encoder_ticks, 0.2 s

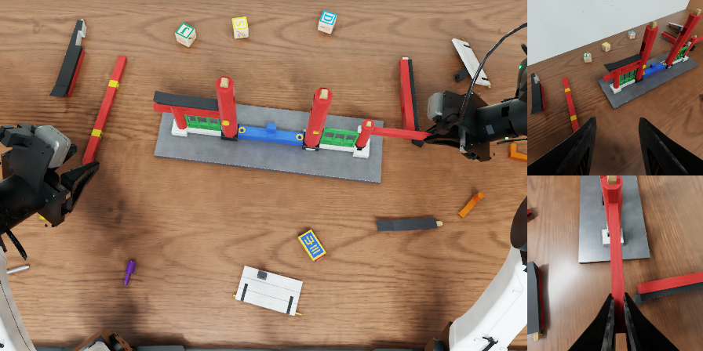R joints -19 122 93 -70 -42 -106, 387 -266 97, 10 66 -74, 99 -13 1, 10. L joints 36 70 52 -45 57 59, 288 293 219, 70 -51 -50, -59 -81 0, 44. Camera 31 37 885, 33 -1 -94, 1 -100 1
1836,3434,3101,1249,1567,846,10,2455,2846,2638,1531,2691,2718,44

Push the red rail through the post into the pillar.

1852,3442,3099,1250,1555,848,8,2455,2846,2638,1531,2691,2718,44
